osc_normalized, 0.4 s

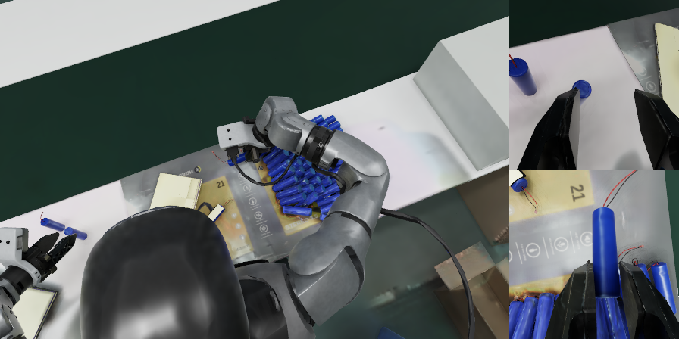R 301 -138 88, 8 35 -93, 98 -18 2, 18. L 263 281 96, 63 -49 -61, -43 -87 25, 41. Camera 8 -55 764, 35 -12 -93, -36 -93 -2

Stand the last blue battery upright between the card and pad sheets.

[0.027, 0.240, 0.096, 0.266, -0.083, -0.008, 1.00, 0.046, -0.222, 0.093, -0.313, 0.052, -0.036, -0.16]
